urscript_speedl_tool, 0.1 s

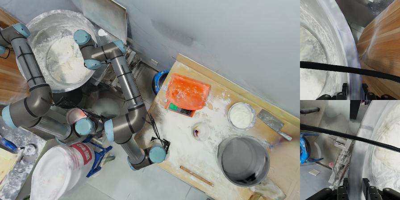R -341 1159 396, -1 100 4, -99 -1 12, 30. L -876 1150 458, -10 100 0, -99 -10 11, 29. Camera 1458, 0 100 8, 100 0 0

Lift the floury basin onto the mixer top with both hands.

speedl(in_tool([-0.025, -0.034, 0.008, -0.01, 0.00, 0.03]), a=5) # right
rq_move(255) # right
speedl(in_tool([-0.053, -0.030, -0.004, -0.01, 0.00, 0.04]), a=5) # left
rq_move(254) # left
